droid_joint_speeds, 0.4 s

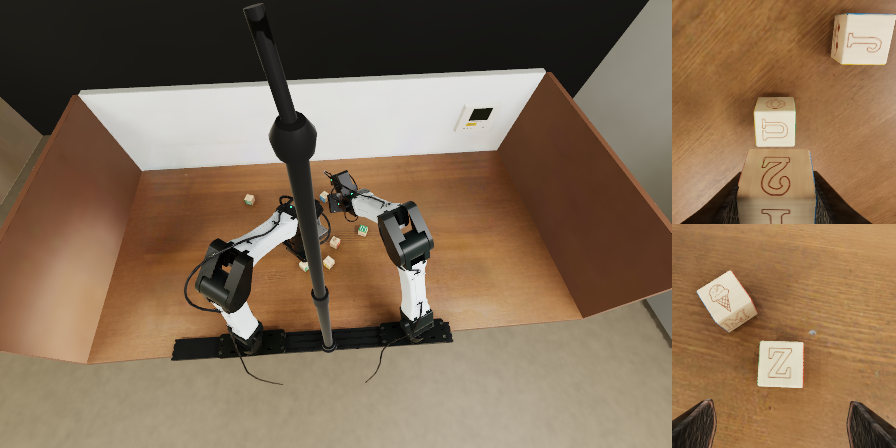R joints 24 116 79 -15 7 12, 479 -58 80, 60 12 -79, 17 -99 -3, 61. L joints -34 98 70 -61 0 10, 254 81 98, 1 -1 -100, -69 -72 0, 31. Camera -171 0 995, 52 -3 -86, -7 -100 0

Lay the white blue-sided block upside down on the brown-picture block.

[0.00, 0.00, -0.02, 0.03, -0.01, -0.01, 0.38, 0.00, 0.00, 0.00, 0.00, 0.00, -0.01, 0.80]
